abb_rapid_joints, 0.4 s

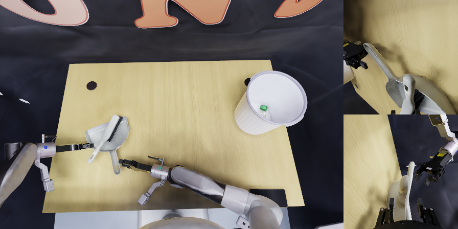R joints 22 19 -72 -86 -57 -10 -6, 293 217 74, 25 96 -11, 18 7 98, 43. L joints -94 83 123 -79 87 -43 46, 371 371 117, 23 -69 -69, 18 73 -66, 38. Camera 187 4 982, 35 -1 -94, -3 -100 0
T_ROB_R: MoveAbsJ [22.0,18.8,-72.0,-86.5,-56.9,-10.2,-6.1], vmax, fine, tool0;
T_ROB_R: g_MoveTo 42.9;
T_ROB_L: MoveAbsJ [-94.1,82.6,122.5,-79.4,86.7,-42.9,46.4], vmax, fine, tool0;
T_ROB_L: g_MoveTo 37.6;

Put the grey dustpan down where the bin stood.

T_ROB_R: MoveAbsJ [21.6,23.0,-70.8,-92.5,-55.3,-10.0,-3.8], vmax, fine, tool0;
T_ROB_R: g_MoveTo 43.6;
T_ROB_L: MoveAbsJ [-96.0,87.2,121.3,-81.3,90.1,-40.7,50.4], vmax, fine, tool0;
